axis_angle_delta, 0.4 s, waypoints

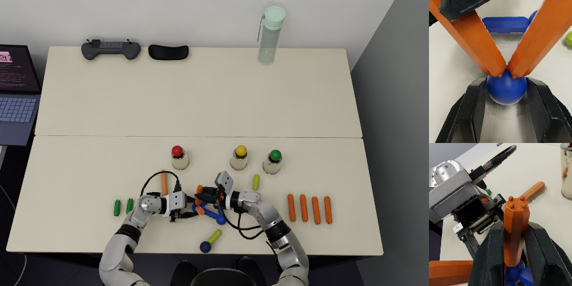R 310 46 83, 28 93 -23, 83 -36 -42, 16. L 282 60 20, 3 -88 -48, -100 -3 -1, 34. Camera 39 2 1020, 42 -1 -91, -4 -100 -1

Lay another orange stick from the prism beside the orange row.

right position: 1.2 -0.4 3.2; rotation: 0.72 -0.69 -0.06 3.1; gripper: 0.0
left position: 0.2 0.0 0.0; rotation: 0.45 0.78 0.43 0.8; gripper: 0.1
